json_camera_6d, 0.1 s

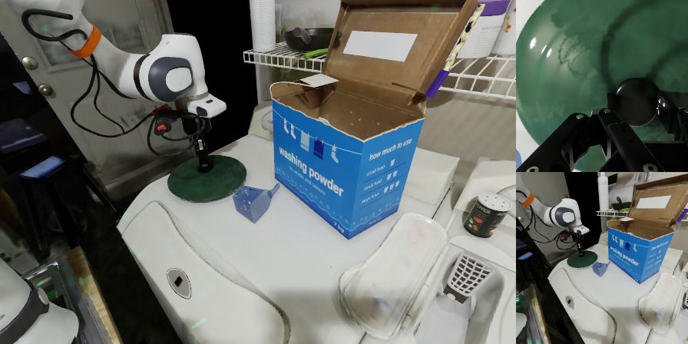R -160 -20 753, 5 84 55, -26 -52 81, 44. Camera 454, -7 -82 -57
{"arm": {"position": [-0.160, -0.020, 0.753], "rotation": [-0.964, 0.180, -0.196, -0.262, -0.517, 0.815], "gripper": 0.044}}

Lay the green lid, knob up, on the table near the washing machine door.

{"arm": {"position": [-0.185, -0.015, 0.702], "rotation": [-0.957, 0.219, -0.189, -0.280, -0.535, 0.797], "gripper": 0.004}}
